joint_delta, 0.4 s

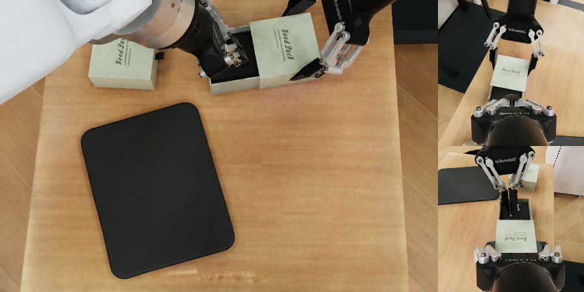R joints 30 73 -92 41 62 5 -73, 629 -41 490, -12 56 -82, 98 22 0, 78. L joints -57 -77 119 -77 -106 23 31, 605 17 510, 18 -39 -90, -91 -41 0, 5. Camera 303 2 1160, 28 6 -96, 6 -100 -4

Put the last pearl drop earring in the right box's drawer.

R500500500500500500500493 L513510483504519514497515
